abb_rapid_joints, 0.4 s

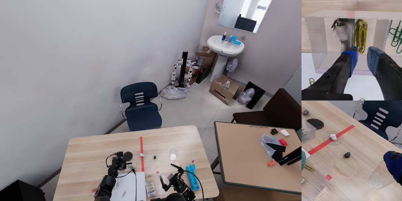R joints -42 31 12 112 2 23 17, 238 -155 226, 82 51 -24, 56 -77 29, 94. L joints -36 -18 37 52 -39 17 67, 348 160 53, 14 0 -99, 3 -100 1, 11. Camera -83 -59 1281, 67 -4 -74, -9 -100 -3
T_ROB_R: MoveAbsJ [-42.4,31.2,12.3,111.8,2.5,23.1,16.5], vmax, fine, tool0;
T_ROB_R: g_MoveTo 94.4;
T_ROB_L: MoveAbsJ [-35.9,-18.2,37.5,52.4,-39.4,16.9,66.9], vmax, fine, tool0;
T_ROB_L: g_MoveTo 11.4;

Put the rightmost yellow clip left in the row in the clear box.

T_ROB_L: MoveAbsJ [-32.0,-25.1,36.9,69.1,-39.8,21.7,74.8], vmax, fine, tool0;
T_ROB_L: g_MoveTo 17.8;
